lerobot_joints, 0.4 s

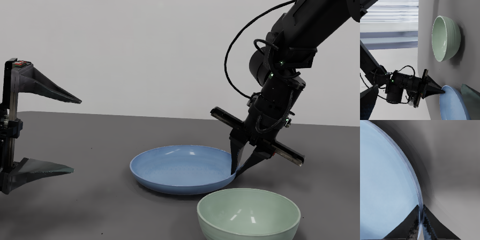R joints 19 125 97 -45 -23 36, 427 -83 29, 8 41 -91, -22 -88 -42, 4. L joints -3 66 22 3 76 132, 213 124 155, 15 -97 -18, -3 17 -98, 90. Camera -331 -111 344, 95 16 -28, 16 -99 0
{"right_j1.pos": 18.9, "right_j2.pos": 124.7, "right_j3.pos": 96.9, "right_j4.pos": -45.5, "right_j5.pos": -23.2, "right_j6.pos": 36.4, "right_grip.pos": 4, "left_j1.pos": -2.7, "left_j2.pos": 66.1, "left_j3.pos": 22.3, "left_j4.pos": 2.7, "left_j5.pos": 76.4, "left_j6.pos": 131.9, "left_grip.pos": 100}

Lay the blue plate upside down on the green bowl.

{"right_j1.pos": 19.4, "right_j2.pos": 117.6, "right_j3.pos": 98.7, "right_j4.pos": -48.9, "right_j5.pos": -23.5, "right_j6.pos": 30.5, "right_grip.pos": 0, "left_j1.pos": -2.7, "left_j2.pos": 66.1, "left_j3.pos": 22.3, "left_j4.pos": 2.7, "left_j5.pos": 76.4, "left_j6.pos": 131.9, "left_grip.pos": 100}
